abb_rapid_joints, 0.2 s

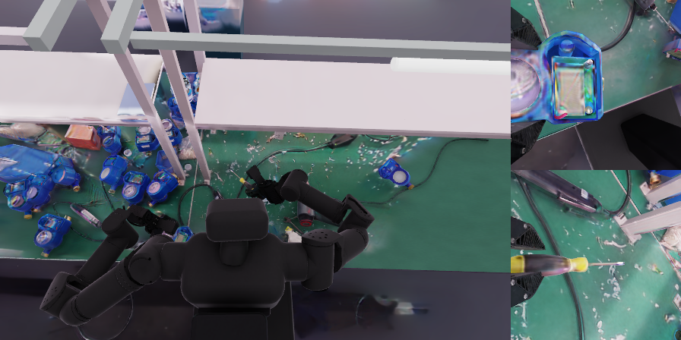R joints -38 -43 57 -117 -75 58 -28, 412 -37 114, 39 41 -82, 72 -70 -1, 26. L joints 50 54 22 -132 -24 -1 -79, 171 301 109, -11 -30 -95, -94 33 1, 77. Camera -130 -44 1355, 46 -1 -89, 2 -100 2
T_ROB_R: MoveAbsJ [-37.9,-43.1,57.2,-117.2,-75.0,57.9,-28.1], vmax, fine, tool0;
T_ROB_R: g_MoveTo 26.4;
T_ROB_L: MoveAbsJ [50.1,53.7,22.2,-131.7,-23.5,-1.4,-78.5], vmax, fine, tool0;
T_ROB_L: g_MoveTo 77.0;

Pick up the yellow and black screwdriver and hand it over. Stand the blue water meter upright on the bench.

T_ROB_R: MoveAbsJ [-42.1,-45.4,61.3,-119.2,-67.3,58.6,-15.2], vmax, fine, tool0;
T_ROB_R: g_MoveTo 0.0;
T_ROB_L: MoveAbsJ [49.6,51.2,19.4,-136.9,-26.0,5.9,-78.6], vmax, fine, tool0;
T_ROB_L: g_MoveTo 35.8;
